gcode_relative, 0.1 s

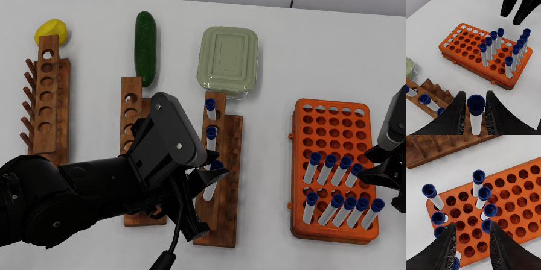R 306 -225 160, 18 50 -85, 94 -35 -2, 24. L 254 -14 226, 48 -65 -58, -84 -54 -9, 15. Camera 11 -25 739, 49 5 -87, 9 -100 0

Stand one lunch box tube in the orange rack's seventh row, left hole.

T1 G91 G1 X-5.8 Y8.2 Z7.6 A0.4 B0.0 C1.0 S25.3
T2 G91 G1 X-3.2 Y-0.1 Z7.5 A0.5 B1.0 C-2.3 S0.0
